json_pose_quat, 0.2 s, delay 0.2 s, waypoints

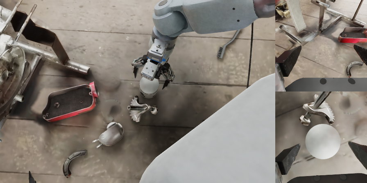R 326 -161 63, -20 37 -91, 87 49 1, 99. L 305 333 235, 79 -21 -57, -27 -96 -1, 101. Camera 108 52 1194, 19 -14 -97, -60 -80 0
{"right": {"position": [0.326, -0.161, 0.063], "rotation": [0.186, -0.491, -0.844, -0.112], "gripper": 0.099}, "left": {"position": [0.305, 0.333, 0.235], "rotation": [0.057, 0.878, -0.125, 0.459], "gripper": 0.101}}

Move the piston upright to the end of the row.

{"right": {"position": [0.322, -0.159, 0.053], "rotation": [0.189, -0.493, -0.842, -0.113], "gripper": 0.048}}
